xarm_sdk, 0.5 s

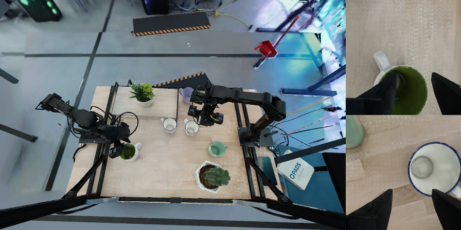R 50 -143 168, -21 10 -97, 27 96 4, 40. L -95 257 179, -22 -49 -84, -94 -12 32, 36. Camera -253 20 932, 41 0 -91, 2 -100 0
right.set_servo_cartesian([50.4, -143.4, 167.7, 177.5, -13.5, 164.8])
right.set_gripper_position(429)
left.set_servo_cartesian([-94.8, 256.9, 178.7, 159.1, -25.7, -73.2])
left.set_gripper_position(381)

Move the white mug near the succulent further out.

right.set_servo_cartesian([49.1, -137.0, 167.1, 177.8, -13.8, 164.4])
right.set_gripper_position(434)
left.set_servo_cartesian([-100.5, 281.3, 182.1, 156.7, -23.7, -73.6])
left.set_gripper_position(388)
